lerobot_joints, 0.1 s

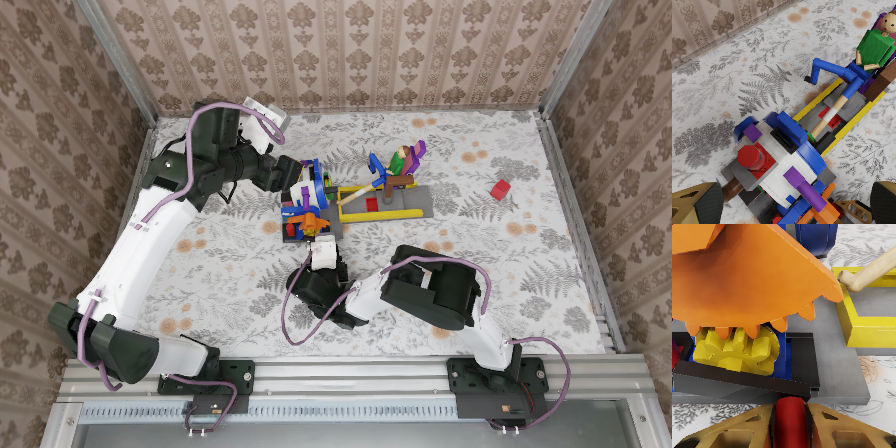R joints 69 124 56 31 60 32, 291 57 38, 95 6 -30, 7 -100 1, 14. L joints -22 78 87 -48 14 9, 342 122 316, 59 -51 -62, -63 -77 3, 68. Camera -158 1 948, 49 3 -87, 0 -100 -3
{"right_j1.pos": 69.4, "right_j2.pos": 123.5, "right_j3.pos": 56.4, "right_j4.pos": 30.6, "right_j5.pos": 60.5, "right_j6.pos": 32.2, "right_grip.pos": 15, "left_j1.pos": -21.7, "left_j2.pos": 78.4, "left_j3.pos": 87.2, "left_j4.pos": -47.6, "left_j5.pos": 14.0, "left_j6.pos": 9.1, "left_grip.pos": 73}

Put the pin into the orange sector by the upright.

{"right_j1.pos": 69.0, "right_j2.pos": 123.5, "right_j3.pos": 55.7, "right_j4.pos": 31.7, "right_j5.pos": 60.0, "right_j6.pos": 32.0, "right_grip.pos": 13, "left_j1.pos": -21.7, "left_j2.pos": 78.4, "left_j3.pos": 87.2, "left_j4.pos": -47.6, "left_j5.pos": 14.0, "left_j6.pos": 9.1, "left_grip.pos": 73}
